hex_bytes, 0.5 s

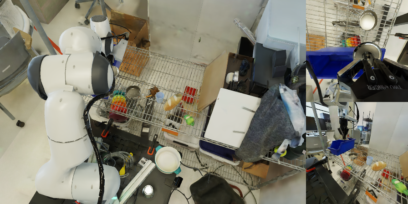R -239 954 769, -1 100 -3, -15 -3 -99, 17. Camera 1096, 0 86 51, 100 0 0

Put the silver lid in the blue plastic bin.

69A6DD80880380880BFFF
